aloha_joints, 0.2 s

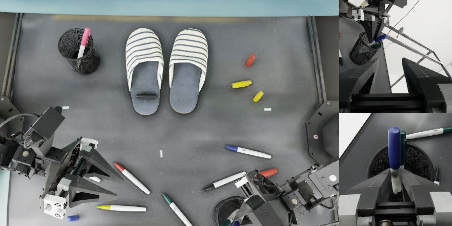R joints 34 -13 53 1 8 -1, -197 -169 102, -37 55 -75, 84 55 -1, 10. L joints -24 -14 58 -13 -40 -27, -137 83 229, -27 -96 -8, -79 17 59, 31. Camera -159 -21 784, 28 1 -96, 2 -100 -1
[-0.414, -0.240, 1.013, -0.223, -0.701, -0.475, 0.48, 0.591, -0.228, 0.931, 0.015, 0.142, -0.010, 0.16]

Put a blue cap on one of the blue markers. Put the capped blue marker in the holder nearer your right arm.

[-0.412, -0.241, 1.011, -0.223, -0.696, -0.472, 0.49, 0.591, -0.227, 0.931, 0.016, 0.142, -0.010, 0.35]
